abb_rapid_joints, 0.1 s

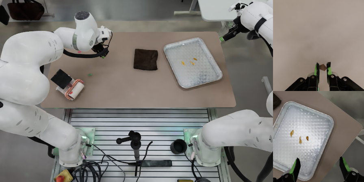R joints 20 -20 -33 -131 13 127 -60, 514 -486 233, 32 29 -90, 67 -74 0, 87. L joints -24 -2 7 -134 -3 137 16, 498 236 76, 8 -7 -99, -49 -87 2, 19. Camera -164 10 971, 42 1 -91, 0 -100 -1
T_ROB_R: MoveAbsJ [19.5,-20.5,-32.8,-131.2,12.9,127.5,-59.6], vmax, fine, tool0;
T_ROB_R: g_MoveTo 87.2;
T_ROB_L: MoveAbsJ [-24.2,-1.9,7.0,-133.6,-3.0,137.3,15.5], vmax, fine, tool0;
T_ROB_L: g_MoveTo 19.0;

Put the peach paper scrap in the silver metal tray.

T_ROB_L: MoveAbsJ [-25.8,-0.6,5.2,-131.6,-3.1,137.8,13.3], vmax, fine, tool0;
T_ROB_L: g_MoveTo 0.1;
